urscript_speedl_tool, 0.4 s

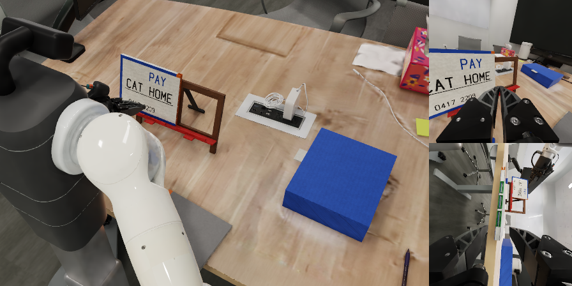R -76 998 452, 10 15 98, 1 -99 15, 42. L -206 834 881, 86 30 42, 48 -16 -86, 0. Camera 1009, 0 74 67, 100 0 0

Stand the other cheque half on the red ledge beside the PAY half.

speedl(in_tool([0.000, 0.002, 0.057, 0.00, 0.00, 0.00]), a=5) # right
rq_move(138) # right
speedl(in_tool([0.000, 0.000, 0.000, 0.00, 0.00, 0.00]), a=5) # left
rq_move(255) # left
